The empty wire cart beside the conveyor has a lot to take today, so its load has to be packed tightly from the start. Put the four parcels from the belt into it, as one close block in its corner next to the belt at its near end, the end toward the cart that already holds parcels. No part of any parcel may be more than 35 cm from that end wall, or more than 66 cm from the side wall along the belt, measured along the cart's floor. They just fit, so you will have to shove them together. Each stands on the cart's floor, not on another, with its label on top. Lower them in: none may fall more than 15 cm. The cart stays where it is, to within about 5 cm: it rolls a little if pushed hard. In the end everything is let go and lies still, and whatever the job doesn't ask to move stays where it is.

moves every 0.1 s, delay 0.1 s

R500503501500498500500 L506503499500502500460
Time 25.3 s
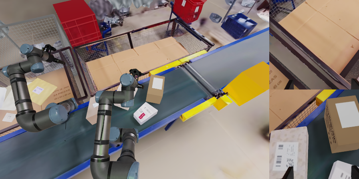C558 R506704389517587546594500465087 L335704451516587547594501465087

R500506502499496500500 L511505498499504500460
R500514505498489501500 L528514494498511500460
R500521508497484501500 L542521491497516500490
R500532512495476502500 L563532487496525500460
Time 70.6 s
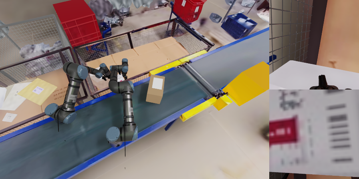C558 R465853511492597478457517589087 L434850493536591480445538574000

R498575490 L508571492
R497561493 L506557496
R495550494 L504546498
R494537496 L503533499
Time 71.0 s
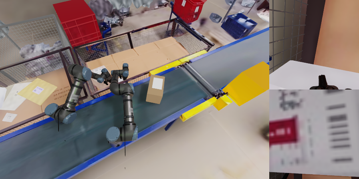C558 R466869510492597477455517588087 L435866490536591481443538573000

R494527496 L503523500
R494518497 L503513501
R494511497 L503507501
R494507498 L503502502
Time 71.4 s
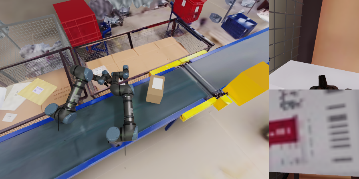C558 R466878509492597477455517588087 L435875490537591481443538573000

R494504498 L503500502
R494503498 L503499502
R494503498 L503499502
R494502498 L503498502
R494502498 L503498502
R495502499 L502499502501500499540
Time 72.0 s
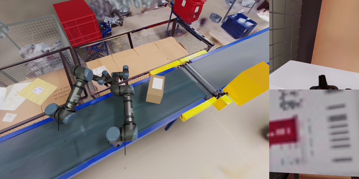C558 R466879509492597477455517588087 L435875490537591481443538573000

R496502499 L502499501501500499540
R498502500 L500499500501500499540
R501501501 L498500498500500499540
R503497501 L497496497501500499540
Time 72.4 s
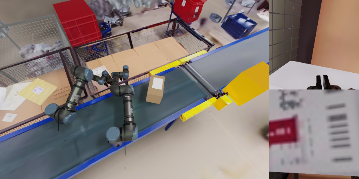C558 R466879509492597477455517588087 L435876489537591481443538573015

R504493502 L495493497501500500540
R506480502499502501500 L499488498501501501540
R509467502498503502500 L502484501501501501540
R510447500497507503500 L511481505502502503540
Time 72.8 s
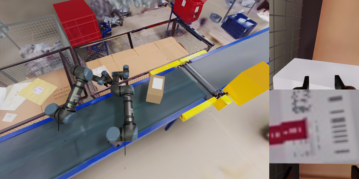C558 R467878510491597477455517588087 L434875489537591482443538573043

R511427501496510505500 L519480509502503504533
R513410499495515507500 L528479514503503505518
R515398496493518509500 L535480518504504506508
R516390495493520510500 L540481521504504507506
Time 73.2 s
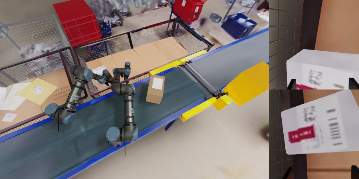C558 R470865510487596474460519590087 L437871490534592482444535575082

R517385495493521511500 L543483523504505507500
R519382493495520512500 L544490523505506509500
R520381491497519512500 L545496523505507510500
R523382487501516513500 L546505525506508513500
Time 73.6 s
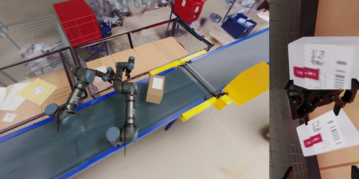C558 R474839508475592472473521594087 L446866496529595484445530578087

R525383483505514513500 L547512527507509515500
R527388478509510512500 L547521528507509517500
R529391475513507512500 L547528528508510519500
R528404474514505510500 L542529526508509518500
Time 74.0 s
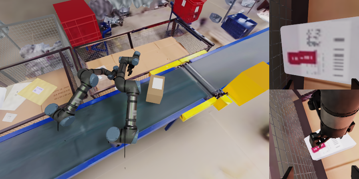C558 R480807505460589478485517597087 L459868504515598488448518584087

R526415475514503509500 L537529523507508517500
R520435479512502507500 L528524517506506513500
R515451484509501505500 L520519512505505510500
R510469489506500504500 L512513506503503507500
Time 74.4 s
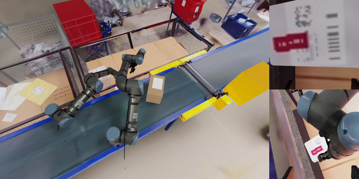C558 R487787499453587489487505599087 L468874510501600494452506588087

R505481494504500502500 L507509502502502504500
R503489497 L504506500
R501494499 L502504499
R500496500 L501503499
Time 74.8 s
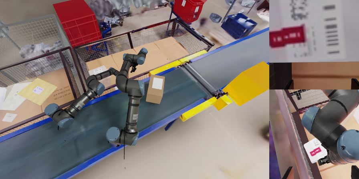C558 R489781497451587492487501599087 L470876512497600496454502589087

R500497500 L500502499
R500498500 L500502499
L500502498
L500502498
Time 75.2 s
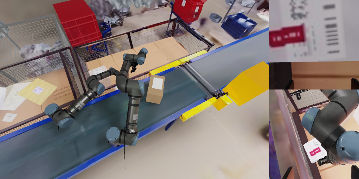C558 R489781497451587493487500599087 L470877512496600496454502589087

L500502498
L500502498
L500502498
L500506498
L500510499
L500522498
L501532498500499501500
L500538497
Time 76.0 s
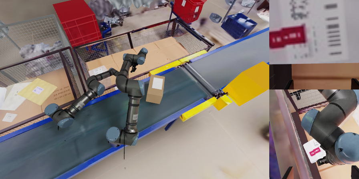C558 R489780497451587493487500599087 L470879511496600496454502589087

L498541496
L494533494
L490525493
L485515491499500501500
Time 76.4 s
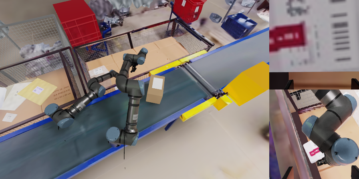C558 R489780497451587493487500599087 L470888510495600496453501588087

L480510489
L471501487
L462498483499500502500
L450498477498500503500
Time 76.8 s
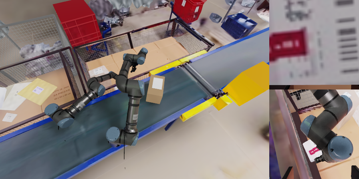C558 R489780497451587493487500599087 L465892507494600495453502588087

L442497473498500504500
L436497470497500504500
L432497468497500504500
L430497467497500504500
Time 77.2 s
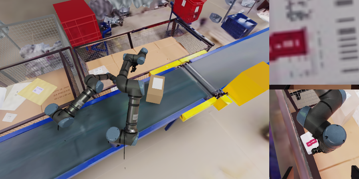C558 R489780497451587493487500599087 L452892500491599493453502588087

L429497466497501504500
L429497466497501504500
L429498466497501505500
L430498466497500505500
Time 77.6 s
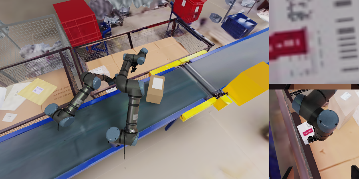C558 R489780497451587493487500599087 L435893492488599490454503589087

L430498466497500505500
L434498469497500504500
L439498471498500504500
L450497477498500503500
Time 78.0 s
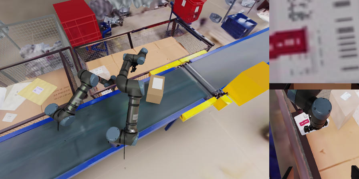C558 R489780497451587493487500599087 L421893484484598488454504589087

L459497481
L471497487
L479498492
L487498496
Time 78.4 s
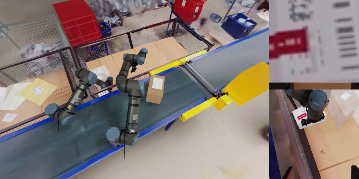C558 R489780497451587493487500599087 L408893477482597486454504589087

L493498499
L496498501
L499498502
L499498502
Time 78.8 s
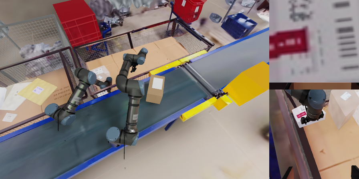C558 R489780497451587493487500599087 L406893476481597486454504589087

L500498502
L500498502
L500498502
L501497503500500500460
L502497504500500500460
R503497500 L507490504500498500460
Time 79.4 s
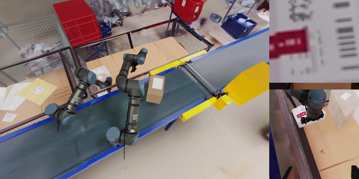C558 R489780497451587493487500599087 L406893476481597486454504589087

R506495501500502500500 L511483505500496500490
R514489501500504500500 L519466505500491499460
R521485502500505500500 L525451504500487499460
R530478502500508500500 L532431504499482498460
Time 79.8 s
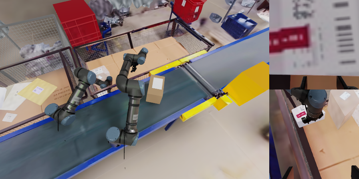C558 R490779497451587494488500599087 L408889477482597485451504587048

R537473503501509500500 L537415502499478497460
R542470503501511500500 L540402501499474497460
R545468503501511500500 L542394500500472496468
R547466504501512500500 L542390500500471496483
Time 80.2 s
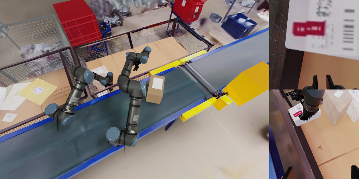C558 R498774498450587498495500600087 L416870478487597481436506577013

R548465504501512500500 L543388499500470496492
R549465504500512500500 L543388499500470496494
R549465504500512500500 L543387499500470496500
R550466501500512500500 L544388498500469497500
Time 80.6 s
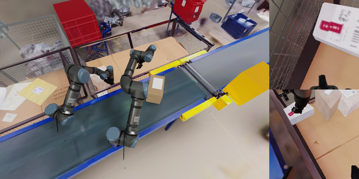C558 R510765499451587504505499600087 L426844478495598479420508559000

R550467499500512500500 L546389497500468497500
R553470491499512499500 L551393492500467499500
R555472483498511498500 L555397487500465500500
R559477471495511496500 L563404480500463503500
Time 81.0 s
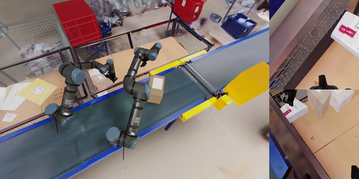C558 R522757499451587508515499599087 L437818478502598479407510536000

R563481461493510494500 L568409473499460504500
R565485451492510493500 L574415468497458506500
R567486445491509492500 L578418463496457506500
R567486439491508492500 L582423461495456506500
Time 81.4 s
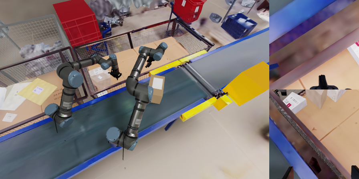C558 R535754493455589508523503597087 L451798473505598479401507508000

R566488434491506493500 L585427459494455506500
R564492429491504493500 L588433457493454505500
R562494426492502494500 L590440455492453504500
R559496422493501494500 L593445454491453502500
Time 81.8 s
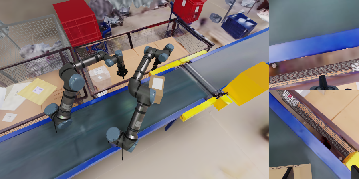C558 R551751478461592504529508595087 L471779465509597478404502471000

R557498419494499494500 L595449454491452501500
R555500416496498494500 L598453454491452499500
R553501415497496494500 L599456453491452498500
R551503416500495494500 L599459454492452496500
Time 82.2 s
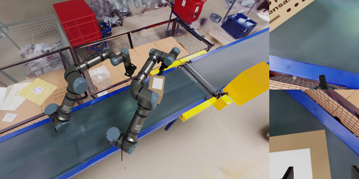C558 R567751457467594498530512595087 L496764453518596477427497432000

R548504416502493494500 L598462455492453495500
R542504424504493495500 L589467460494458494500
R536503432506492495500 L579472464495463494500
R527502447505494496500 L561479472497472495500
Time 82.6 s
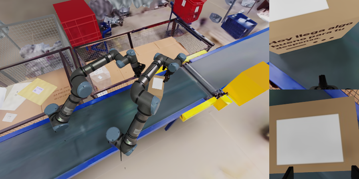C558 R579752438471596498526510596087 L520755443530593481458495409000

R520501460505495497500 L546485479498479496500
R513500475503496498500 L530492486498486498500
R508499485502498499500 L518496492499492499500
R504499492 L510499496499496499500
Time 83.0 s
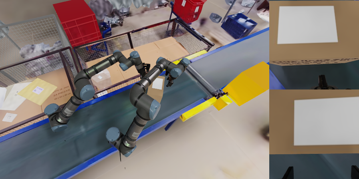C558 R585753427473596500522506597087 L532750438536592485476494403000

R502498496 L505501498
R501498498 L503501499
R501498499 L502502499
R501498499 L501502499
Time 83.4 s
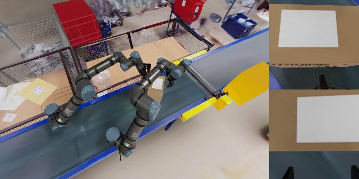C558 R585753426474596500521506598087 L534750437537592486479494402000

R500498499 L501502499
R500498499 L501502499
R500498500 L501502499
L501502499
L501502499
L501502499
L501502499
L500502499
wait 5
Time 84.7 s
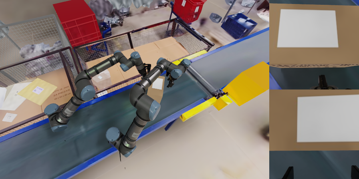C558 R586753426474597501521505598087 L534751437537592486479493403000

hold
L500498500
L500498500
L500498500
R499505500 L501503500
R499510500 L502508500
R497523501 L504521500
R496535501 L506533500
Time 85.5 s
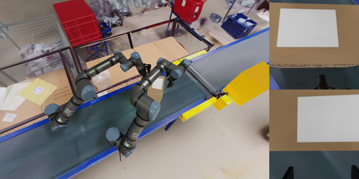C558 R586753426474596501521505598087 L534751437537592485479493403000

R495543502 L506542500
R495547502 L506549500
R495547501 L506550500
R495547501 L505549500
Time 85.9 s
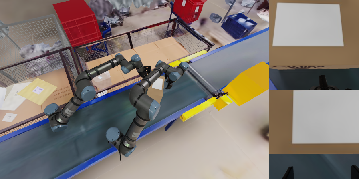C558 R585762426474597501521505598087 L535760437538591486479494403000

R494542501 L506543499
R493538502 L507538499
R491527502 L509527498
R489518503 L510518497
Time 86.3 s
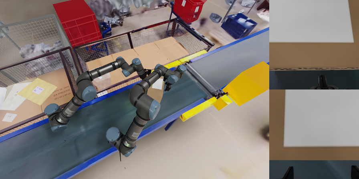C558 R583772427474597501521505598087 L537770437538591486479494403000

R488510503 L511508497
R488503504 L511500496
R490494504 L509492496
R491487503 L508486496
